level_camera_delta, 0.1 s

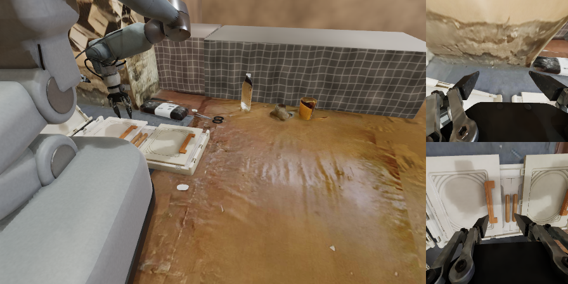R -419 521 941, 11 99 -4, 96 -12 -24, 59. L -696 427 1154, 12 57 81, 99 2 -16, 101. Camera 666, 0 58 81, 100 0 0

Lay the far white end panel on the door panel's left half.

R512472494500500500501
